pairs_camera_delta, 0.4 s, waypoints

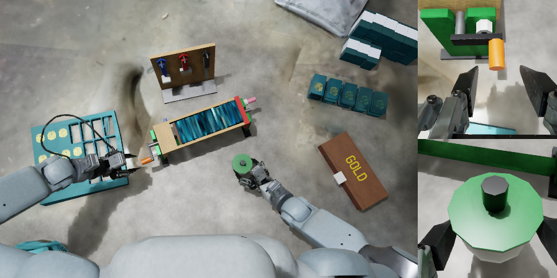R 127 99 1272, -53 -47 71, 76 -63 14, 74. L -261 85 1181, 60 -5 80, 35 91 -21, 44. Camera 1329, 0 -23 -97

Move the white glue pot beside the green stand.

R: position x=-135 y=+20 z=+6 rotation rx=+0.0 ry=-2.6 rz=-9.6 grip=-10 | L: position x=+0 y=+0 z=+0 rotation rx=+0.0 ry=+0.0 rz=+0.0 grip=+1
